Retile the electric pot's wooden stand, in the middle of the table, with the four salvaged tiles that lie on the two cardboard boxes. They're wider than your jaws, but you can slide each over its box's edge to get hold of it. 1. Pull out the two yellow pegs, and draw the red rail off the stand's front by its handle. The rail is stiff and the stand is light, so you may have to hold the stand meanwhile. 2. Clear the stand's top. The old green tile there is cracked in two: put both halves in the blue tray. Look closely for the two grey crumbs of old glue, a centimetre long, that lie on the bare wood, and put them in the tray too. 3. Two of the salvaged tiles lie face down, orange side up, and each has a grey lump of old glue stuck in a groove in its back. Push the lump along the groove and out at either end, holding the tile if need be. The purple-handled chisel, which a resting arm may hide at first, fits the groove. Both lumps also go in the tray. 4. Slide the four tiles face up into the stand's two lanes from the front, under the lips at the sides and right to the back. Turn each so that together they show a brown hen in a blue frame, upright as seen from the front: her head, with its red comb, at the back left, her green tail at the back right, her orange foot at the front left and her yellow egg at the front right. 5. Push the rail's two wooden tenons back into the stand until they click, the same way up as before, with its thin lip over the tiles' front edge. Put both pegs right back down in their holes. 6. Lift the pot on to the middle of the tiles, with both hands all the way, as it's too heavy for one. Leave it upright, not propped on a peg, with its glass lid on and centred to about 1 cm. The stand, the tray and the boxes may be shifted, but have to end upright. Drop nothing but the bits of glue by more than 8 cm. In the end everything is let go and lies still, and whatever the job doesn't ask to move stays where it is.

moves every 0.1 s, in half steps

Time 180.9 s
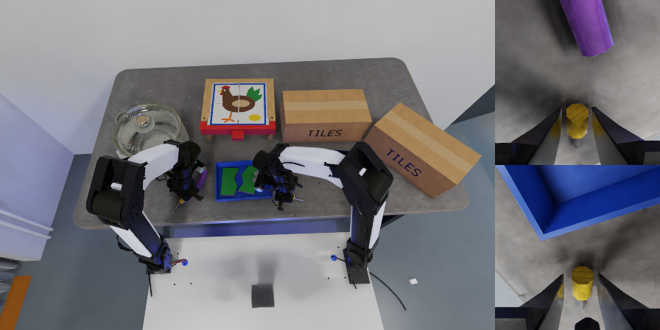C563 R532716330527596492530500595021 L438715329484597480579501439021

R500502502502498500474 L498502496498502502476
R500502502500498500483 L498502496498502502485
R500500502500498502483 L498502496498500502485
R500500502500500502483 L498502496498500502485
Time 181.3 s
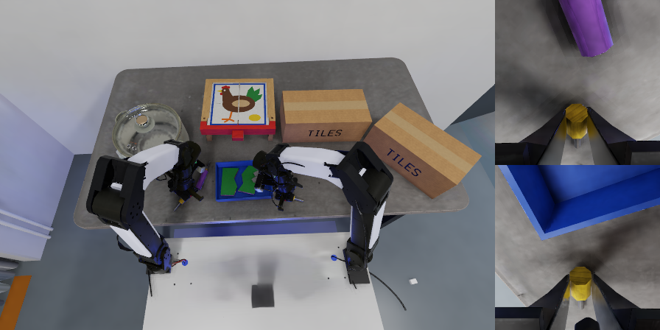C563 R532716330527596492529499596017 L438715329484597480579501438017

hold
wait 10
R496478502502502500490 L500476500502496500490
R494456506504506502490 L502452502504492500490
R484432535519520517490 L522424533530484491490
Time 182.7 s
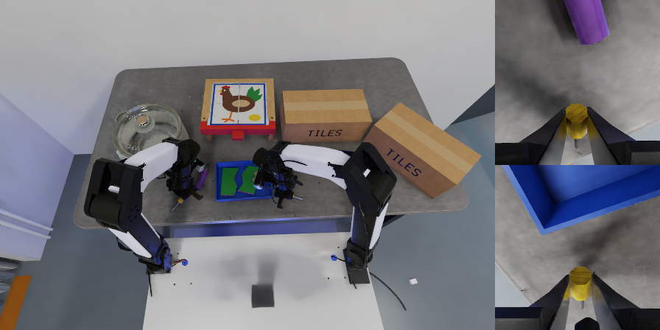C563 R531712332523597494532498595016 L438710329484597482580502440017

R477422561531532531490 L543412560555476483490
R470416587542538544490 L556406585565470471490
R465416599546540550490 L561406599568466465490
R463410602548540554490 L559402611568466461490
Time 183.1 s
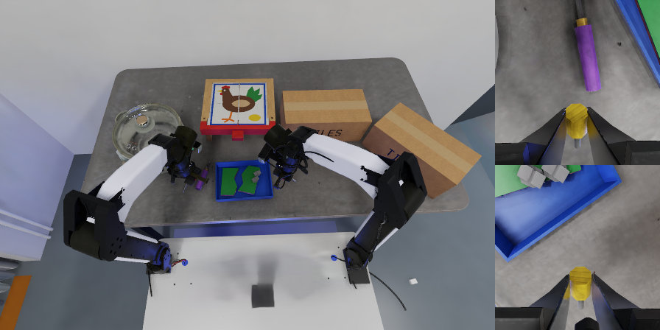C563 R525696347496598517555488582016 L447695342499598518590508458017

R463406602547540556490 L553398617566470459490
R467400603545538558490 L542392622566476463490
R467396603543538560490 L534388626566480467490
R471394605541536560490 L524386627567484471490
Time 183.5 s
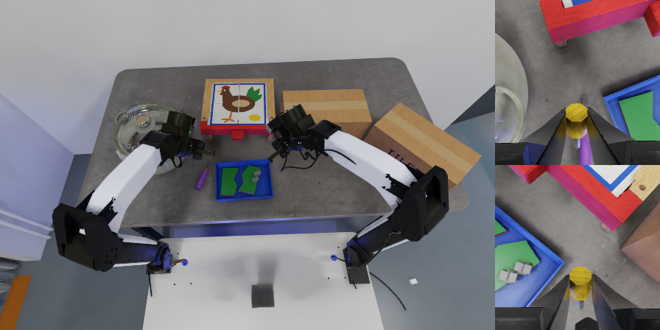C563 R519679366469583547577492563016 L454679363513584553596502473017

R475394609541534560490 L518384629571486475490
R479406611544526554490 L510394629569486481490
R483416611546520546490 L504402626569484485490
R489450600543514530490 L501428612557484489490
